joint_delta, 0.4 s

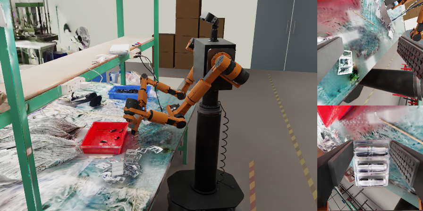R joints 119 -94 -71 -85 36 112 27, 443 -132 123, 13 71 -69, -41 -60 -69, 50. L joints -124 -102 71 -84 -47 129 14, 460 182 198, -19 -84 -50, -45 -38 81, 70. Camera 512 1775 899, -9 -93 -34, -99 10 0

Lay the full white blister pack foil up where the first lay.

R489492523529556487446497 L539474470455478494451502
